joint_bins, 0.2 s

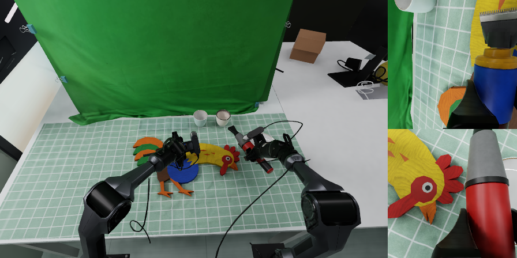R joints 0 97 -60 18 29 -43, 411 -267 96, 49 14 -86, 44 -89 11, 48. L joints -38 113 -86 29 42 25, 430 56 101, 56 0 -83, -82 -17 -55, 44. Camera -54 5 859, 62 -2 -79, -3 -100 0

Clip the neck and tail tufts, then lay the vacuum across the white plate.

116 138 123 145 123 108 9 120 131 128 132 129 98 0
